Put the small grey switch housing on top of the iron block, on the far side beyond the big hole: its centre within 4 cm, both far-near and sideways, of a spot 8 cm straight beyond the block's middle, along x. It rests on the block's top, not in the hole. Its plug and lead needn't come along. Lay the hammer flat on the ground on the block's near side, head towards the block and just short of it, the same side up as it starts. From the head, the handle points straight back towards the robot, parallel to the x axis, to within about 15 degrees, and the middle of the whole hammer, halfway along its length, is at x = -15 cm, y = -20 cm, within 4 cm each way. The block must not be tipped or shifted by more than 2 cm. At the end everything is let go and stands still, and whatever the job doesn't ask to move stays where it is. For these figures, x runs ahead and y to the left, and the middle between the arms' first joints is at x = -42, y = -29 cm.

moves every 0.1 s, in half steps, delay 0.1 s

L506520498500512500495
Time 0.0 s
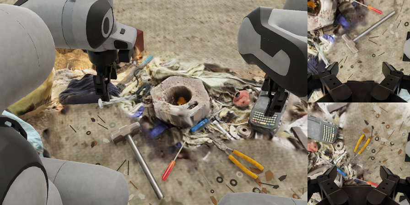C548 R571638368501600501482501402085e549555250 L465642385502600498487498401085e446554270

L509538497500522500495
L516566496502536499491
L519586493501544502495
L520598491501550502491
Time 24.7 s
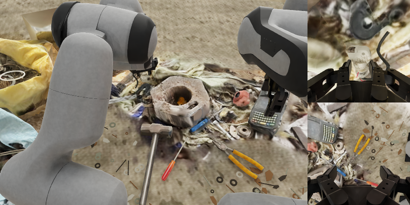C548 R571638368501600501482501402085e549555250 L486710478505596529402510485034e471583370

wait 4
L499482503
L497462503
L494420502
L493382505
L508352493
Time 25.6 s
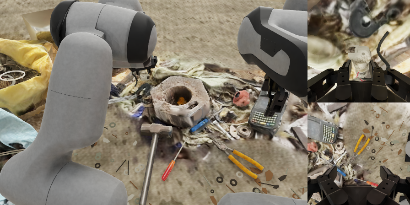C548 R571638368501600501482501402085e549555250 L485706479505596528402510485034e471581368

L523340481500500496490
L549376460
L567418445500500494490
L579458437
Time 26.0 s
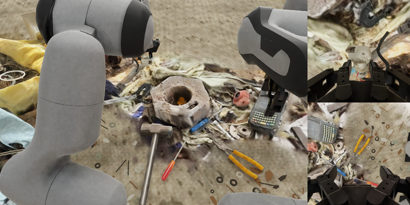C548 R571638368501600501482501402085e549555250 L489686479506596529402511485034e470572360

L558484449
L559494453501500497490
L561494456503500497490
L571490455504500494490
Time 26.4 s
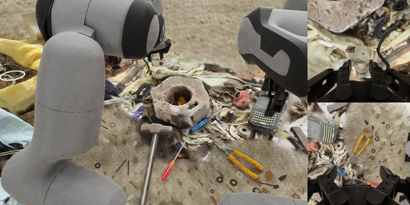C548 R571638368501600501482501402085e549555250 L500684471508596527402512485034e472568355

L556488467507500495490
L562486466507500495490
L565486463507500495490
L577486459507500495490
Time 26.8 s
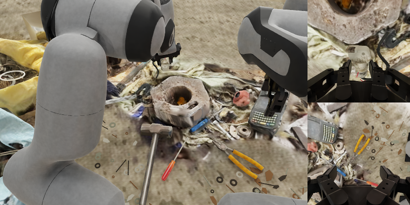C548 R571638368501600501482501402085e549555250 L510684465509596526402513484034e475567353

L560486467509500495490
L555498471507500495490
L546508474507500495490
L539514479508500497490
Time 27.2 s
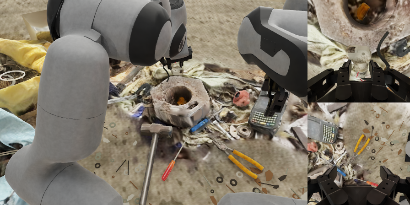C548 R571638368501600501482501402085e549555250 L520684460510596526402514484034e478566350

L539514484508500497490
L531510491508500497490
L522514501508500497490
L513518506508500497490
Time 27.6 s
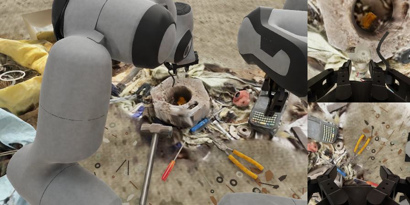C548 R571638368501600501482501402085e549555250 L525687455510596526402514484034e479566350

L510520509508500497490
L510522509508500497490
L510516509508500497490
L512516510508500497490
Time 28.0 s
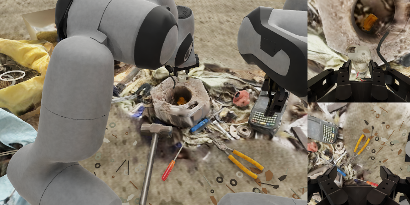C548 R571638368501600501482501402085e549555250 L525689455510596526402514484034e480567350

L512514510508502497490
L512514510508502497490
L510510511508502497490
L510506511508500497490
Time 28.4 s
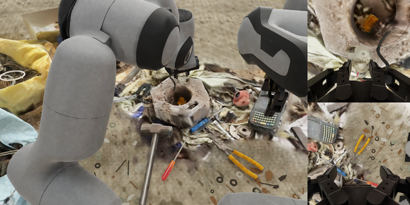C548 R571638368501600501482501402085e549555250 L525692455509596526402514484034e481568351

L510502511508500497490
L511500513507500495490
L511498513508502497490
L511498513508502497490
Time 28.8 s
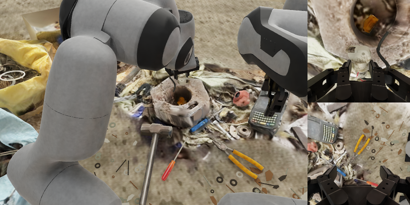C548 R571638368501600501482501402085e549555250 L525692455509596527402514484034e481569351

L508500510508502497490
L507502506
L503502501
hold
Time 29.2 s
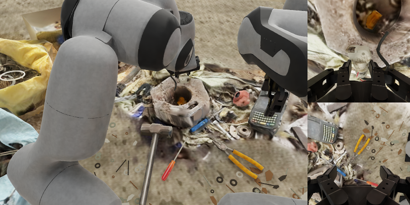C548 R571638368501600501482501402085e549555250 L526692456511595530402516485034e482569352

hold
hold
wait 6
L500500496497500499514
L500500496497500499506
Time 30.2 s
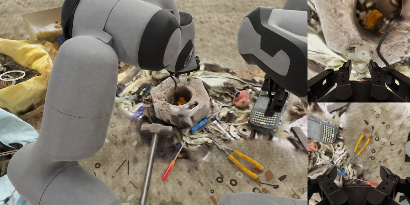C548 R571638368501600501482501402085e549555250 L526692457511595530402516485034e482569352

L500500496497500499506
hold
hold
hold
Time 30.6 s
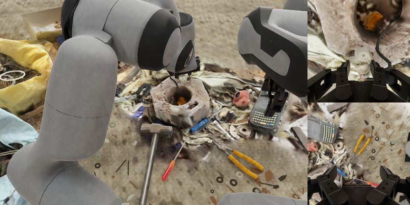C548 R571638368501600501482501402085e549555250 L527692456511595530402516485040e482569352

hold
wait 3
L496482495
L497466491
L493434481
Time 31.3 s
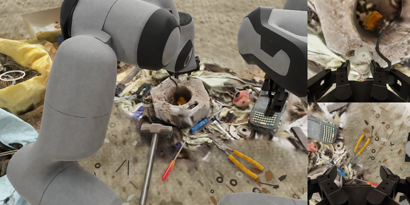C548 R571638368501600501482501402085e549555250 L526692456511595530403516485040e481568351

L490408472
L486390462
L482382458
L481400460
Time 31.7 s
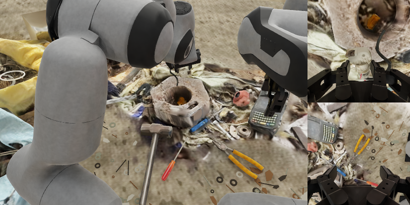C548 R571638368501600501482501402085e549555250 L526680454513595529403518485040e477563346

L483422466
L487456475
L490482484
L493498494
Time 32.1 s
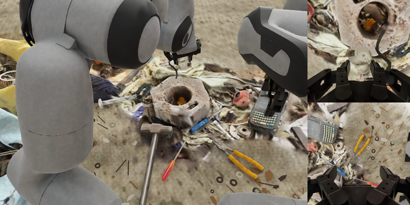C548 R571638368501600501482501402085e549555250 L524668449513595529403518486040e472557338

L495502498
hold
hold
hold
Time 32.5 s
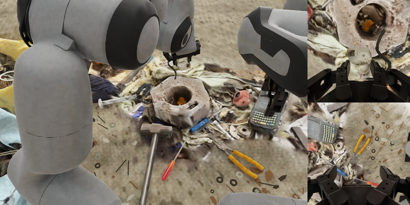C548 R571638368501600501482501402085e549555250 L524669448512595529402517486040e472556337

hold
hold
hold
hold
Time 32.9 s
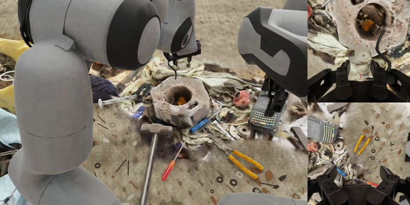C548 R571638368501600501482501402085e549555250 L524668448511595529403516485040e472557337

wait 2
L505516507
L507534512
L511564519
L514584527
L517576530
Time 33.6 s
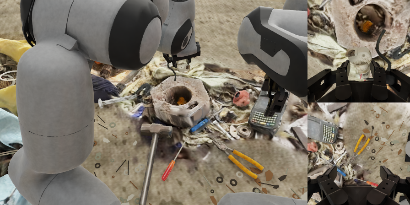C548 R571638368501600501482501402085e549555250 L523672448510595528402515484040e473557339

L519574535
L521566535505500496500
L521558535504500494500
L520550531504500494500
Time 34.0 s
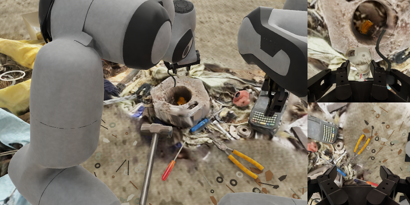C548 R571638368501600501482501402085e549555250 L524680450509596528402513485040e477561343

L517544530504498494500
L517538528504498492500
L516534526504498492500
L515532524504498492500
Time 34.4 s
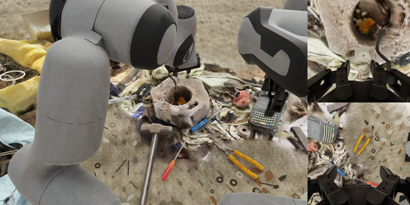C548 R571638368501600501482501402085e549555250 L525686452508596528402513485040e479564347

L515530522504500492500
L515532522504500492500
L514530520504500494500
L511524519504500494500
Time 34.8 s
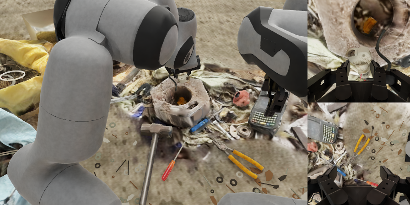C548 R571638368501600501482501402085e549555250 L525689453508596528402513485040e480566349

L511520519504500494500
L511514517504500494500
L511512517504500492500
L510512516504500492500
